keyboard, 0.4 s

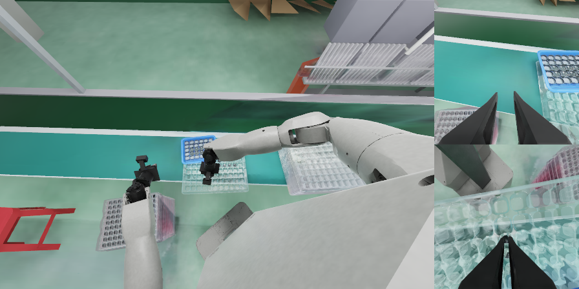R -49 874 229, -5 94 -33, -99 -1 13, 8. L -337 757 253, -10 65 76, 99 0 13, 29. Base. Head -38 63. Camera 900, -1 89 45, 100 1 0

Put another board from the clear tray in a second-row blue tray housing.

R> d2 w2 x8
